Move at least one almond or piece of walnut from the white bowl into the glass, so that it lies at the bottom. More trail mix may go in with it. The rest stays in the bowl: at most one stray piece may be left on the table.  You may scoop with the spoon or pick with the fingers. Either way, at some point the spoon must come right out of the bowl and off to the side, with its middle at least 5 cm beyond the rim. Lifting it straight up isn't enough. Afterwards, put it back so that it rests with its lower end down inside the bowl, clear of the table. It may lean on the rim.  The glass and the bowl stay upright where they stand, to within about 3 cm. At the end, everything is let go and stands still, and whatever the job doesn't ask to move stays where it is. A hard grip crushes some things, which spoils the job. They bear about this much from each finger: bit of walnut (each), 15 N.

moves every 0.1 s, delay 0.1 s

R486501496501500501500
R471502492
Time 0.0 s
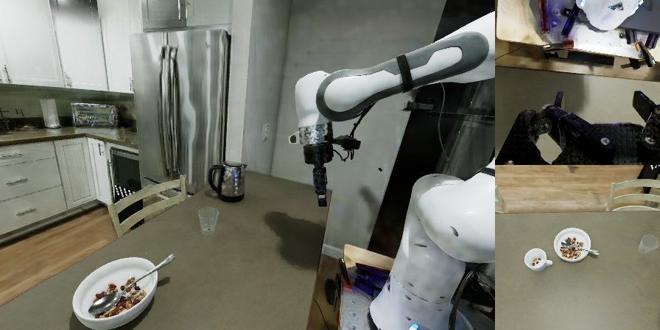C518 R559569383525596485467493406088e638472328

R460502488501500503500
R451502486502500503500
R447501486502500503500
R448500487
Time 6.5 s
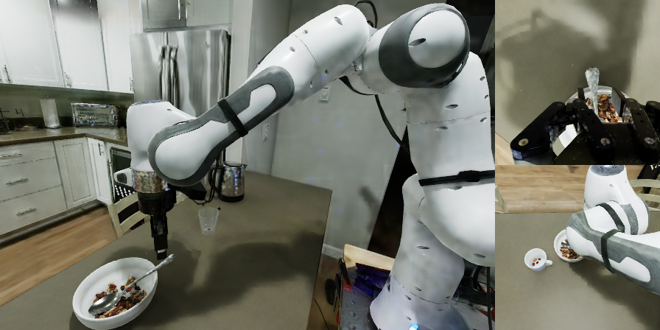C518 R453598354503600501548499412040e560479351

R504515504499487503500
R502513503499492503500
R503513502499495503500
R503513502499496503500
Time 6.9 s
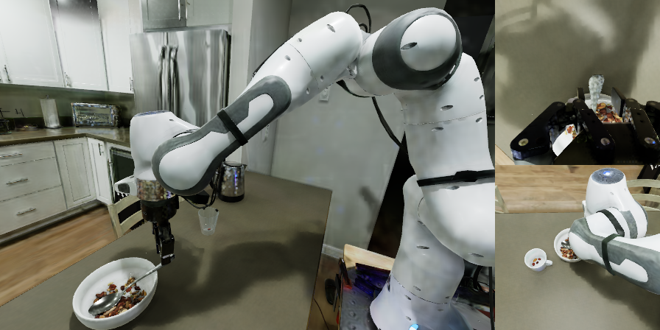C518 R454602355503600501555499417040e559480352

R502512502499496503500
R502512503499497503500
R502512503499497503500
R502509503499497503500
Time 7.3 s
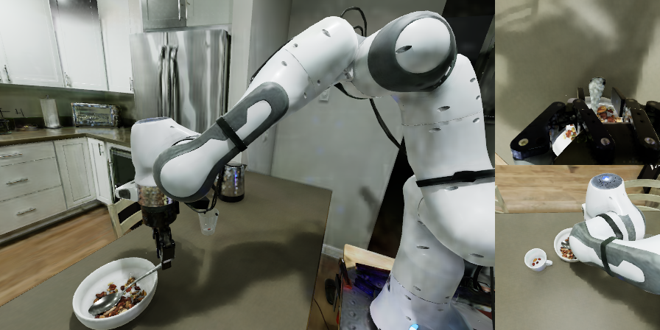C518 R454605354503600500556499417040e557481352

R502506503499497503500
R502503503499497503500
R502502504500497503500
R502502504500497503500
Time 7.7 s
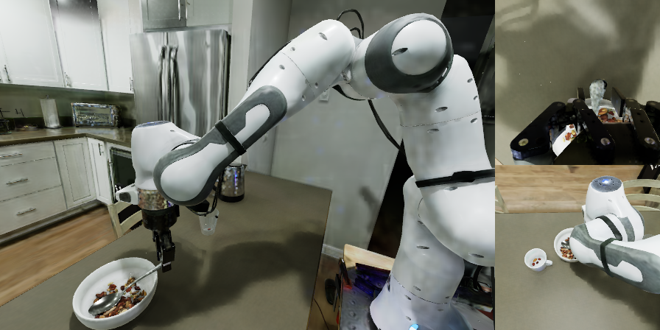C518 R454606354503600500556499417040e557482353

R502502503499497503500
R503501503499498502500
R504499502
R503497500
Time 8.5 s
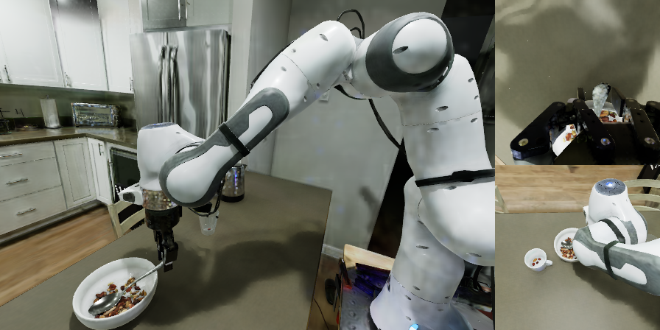C518 R454606355500600500558500419040e558481353

hold
hold
hold
hold
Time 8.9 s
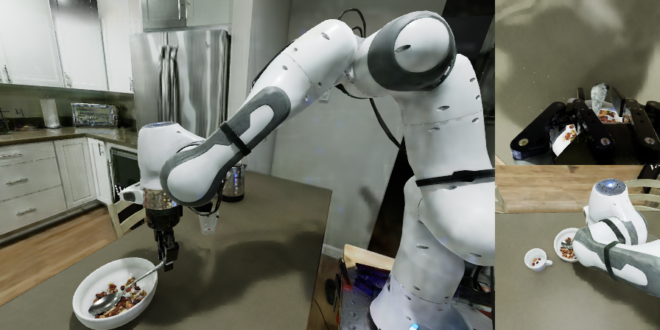C518 R455606355501600500558500418040e558481353

hold
hold
R500500501500500500460
R500500501500500500460
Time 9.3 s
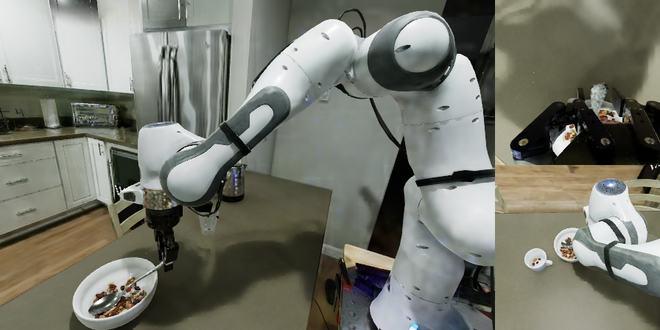C518 R455606355501600500558499418038e558481353

R500500501500500500462
R499500500500500500472
R499500500500500500481
R499500500500500500481
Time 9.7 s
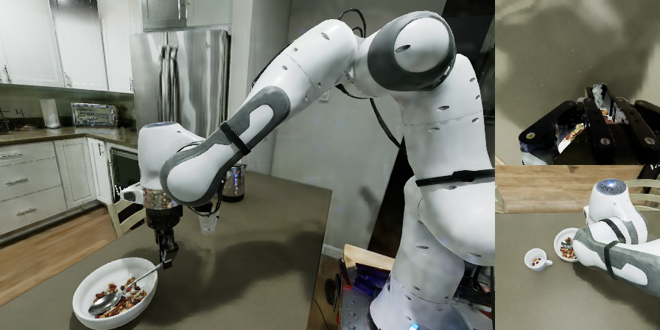C518 R455606355501600500557499418019e559480353

R499500500500500500481
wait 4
R503484502
R506468505
R512455512
R519448517
R528456526
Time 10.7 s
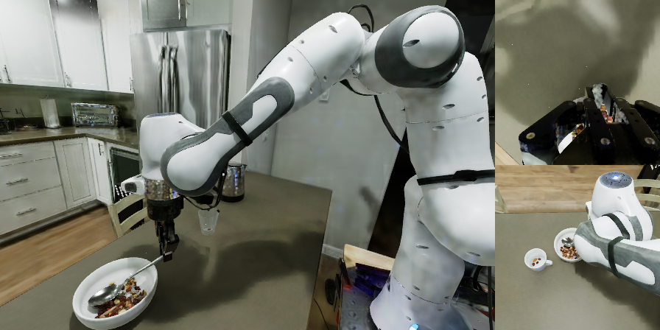C518 R456595359499600499558500418020e564477352

R534468531
R537480532
R539488534
R538492533
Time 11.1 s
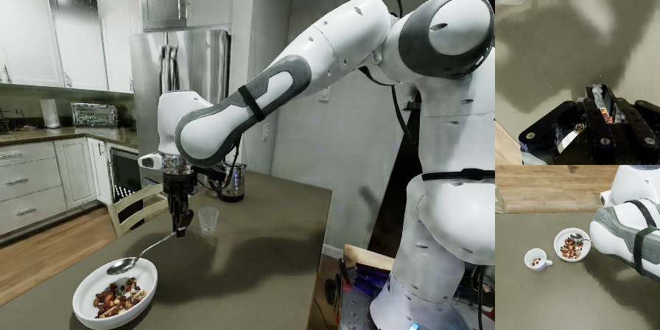C518 R464589369499600499557500418020e571473352

R536493530
R528494521
R524494516
R521495513
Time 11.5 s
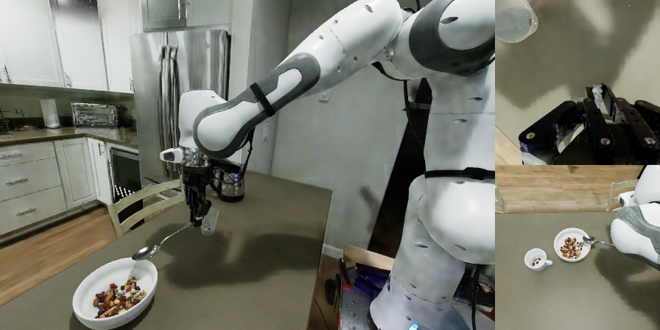C518 R470588377500600499557499418020e576471352

R519495512
R517495512
R515495511
R513496509
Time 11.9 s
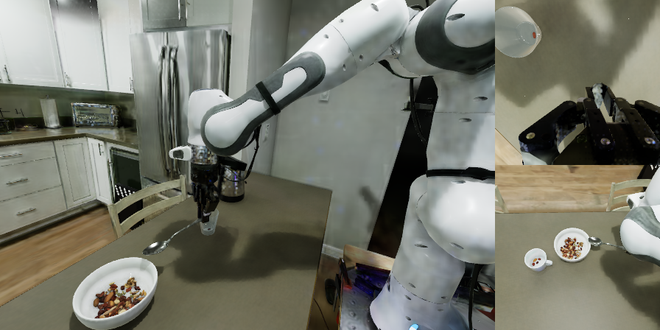C518 R474587381500600499557499418020e578470352

R512496507
R511496506
R511496506
R510496506
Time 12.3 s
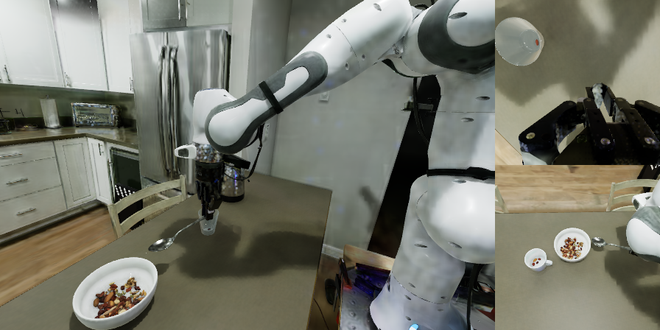C518 R476587383500600499558499418020e580469352

R508497504
R506497502
R505498500
R505498499
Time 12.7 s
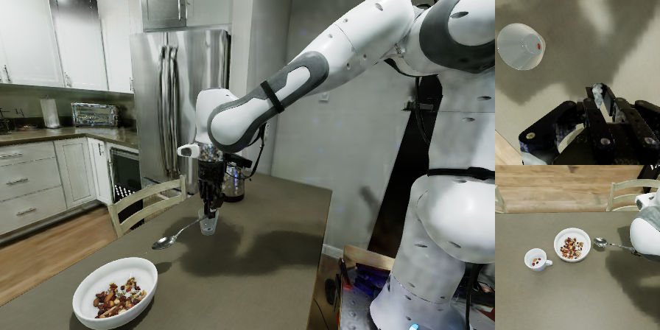C518 R477587384501600499558499418020e580469352

R505498499
R504497499
R503497500
R502498500
R502499499
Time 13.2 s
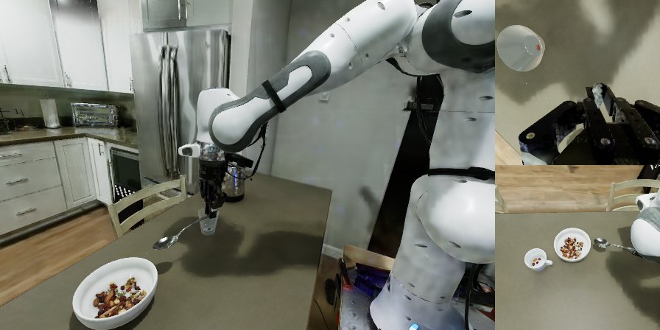C518 R478586384500600500557499418020e581469352

hold
hold
hold
hold
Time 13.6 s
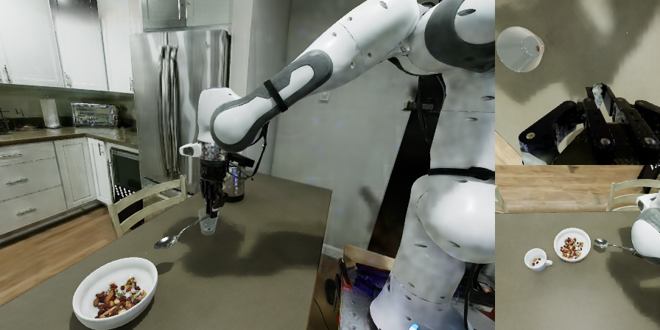C518 R479586384500600500558499418020e582468351

hold
hold
R485501495501494500490
R471502489501488500490
R463503487501486500490
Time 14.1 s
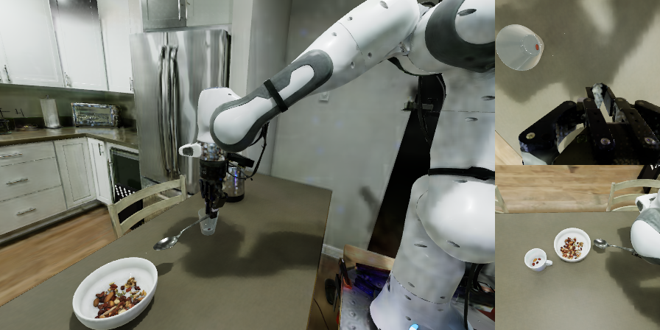C518 R476586382500600499562500422020e580469352

R454505486501483499490
R449508487502482498490
R452509490502482497490
R450509490502482497490
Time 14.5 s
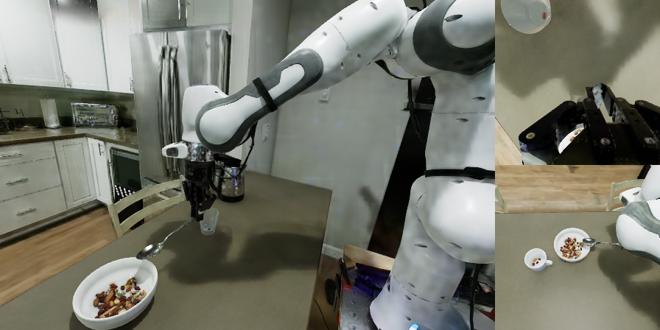C518 R466586376498600499573501432020e574472353

R449509490503481497490
R452508491503483497490
R451513489503481497490
R451518488503479497490
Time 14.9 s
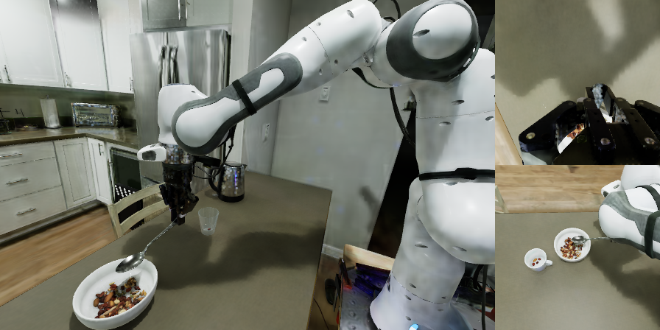C518 R454587372499600500584501446020e566476355

R460518492503483497490
R467526494503490497490
R474530496503495497490
R479531497503497498490
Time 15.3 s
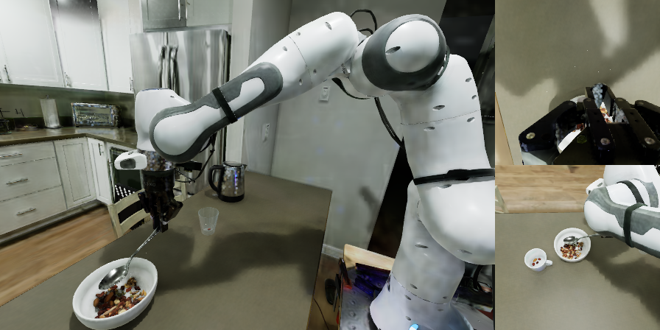C518 R446592368500600500590500457020e558482357

R483524499503498498490
R485522500503499499490
R486520501503500500490
R487520502504500500490
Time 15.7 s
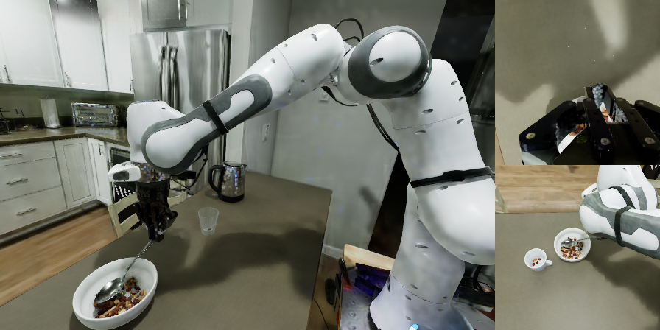C518 R444597366501600499591498459020e554485358

R488519502504500500490
R488519502504500500490
R488518502504500500490
R488517502504501501490
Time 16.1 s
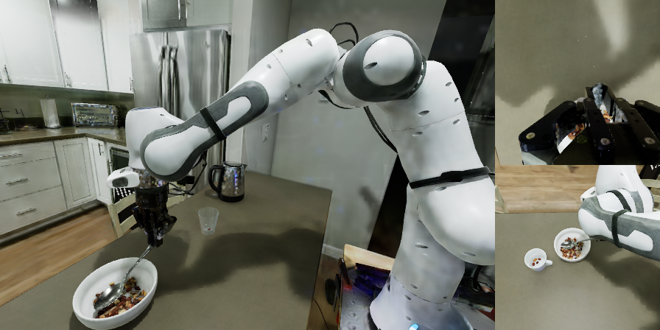C518 R444601366502600499591498460020e552487358

R488517502504501501490
R489515502504501500490
R490512503504501500518
R490510504504501500518
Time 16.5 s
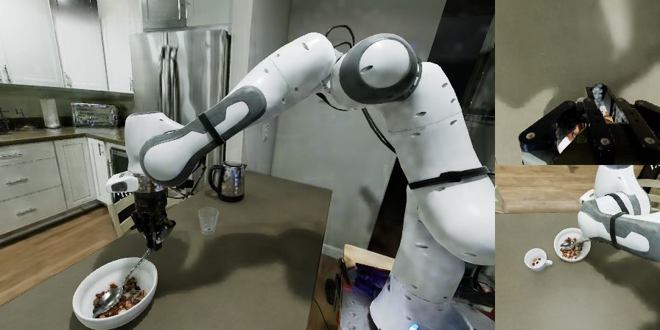C518 R443603365502600499592498460023e552488359

R490508504504501500518
R490508504504501500511
R491509504504501500500
R492509503504502500500
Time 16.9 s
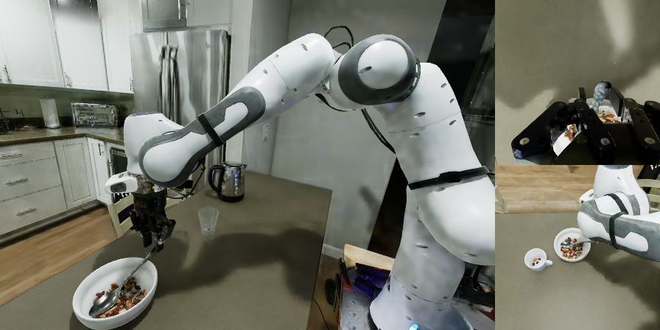C518 R442603365501600500592499460038e551488358

R494507502503501500500
R496504502
R498500502
R500498502
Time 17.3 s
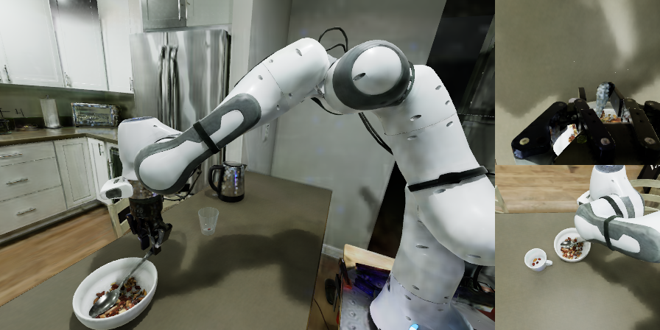C518 R441606366502600503591500459038e549490358

R501497501
R502498500
R503499499
R503499499
R503499499
R503499499
R503499499
R503499499
R503499499
R503499499
R503499499
R503499499
R502499500
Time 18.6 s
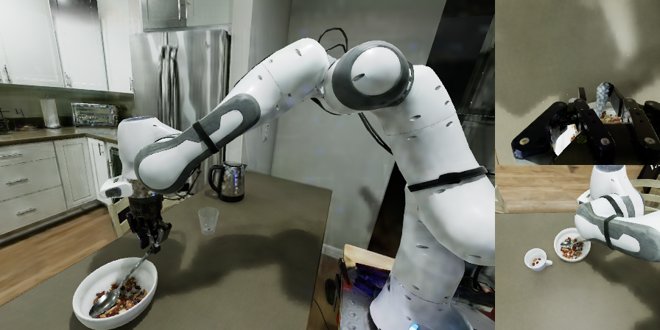C518 R441605366501600503591500459038e549490358

hold
hold
R500479498500501500500
R499459496
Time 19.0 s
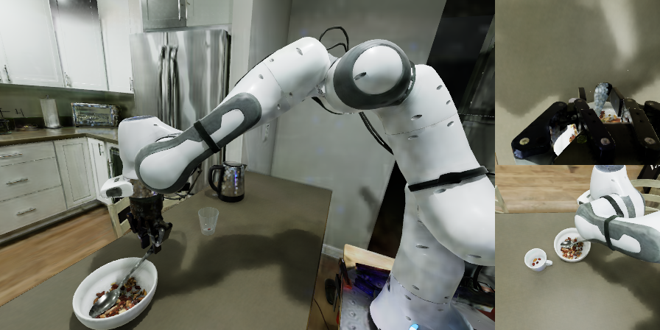C518 R441603366501600503591501459038e550488357

R499460492501509498500
R499468489502517497500
R497483485503523495500
R494496483503526494500
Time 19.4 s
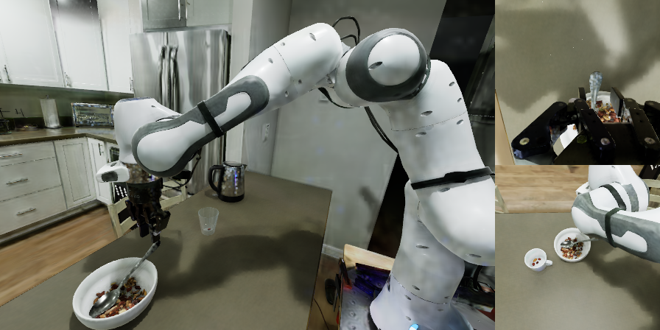C518 R441594364502600505585501448038e552486355

R492502484504527494500
R489505485505527494500
R487506486505527494500
R486506487505527494500
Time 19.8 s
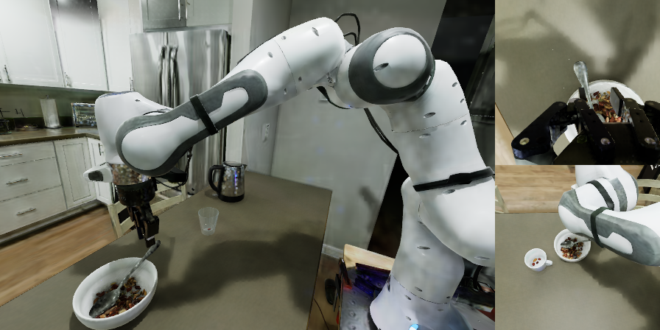C518 R442593357510599508566500425038e550488351

R485506487505527494500
R485506487505527494500
R485506485505527494500
R485506484505527494500
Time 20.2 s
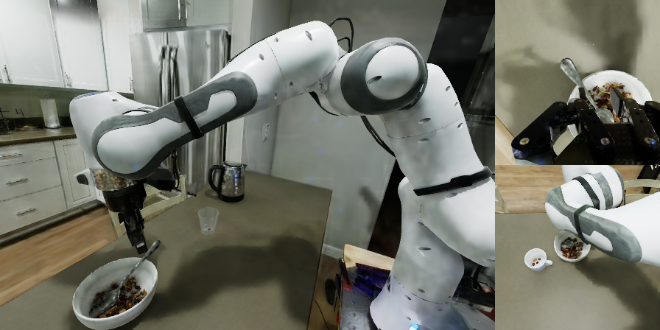C518 R441593354516598510546501411038e546492349

R485506483505527494500
R485506481504527494500
R486506480503527494500
R486506479503527494500
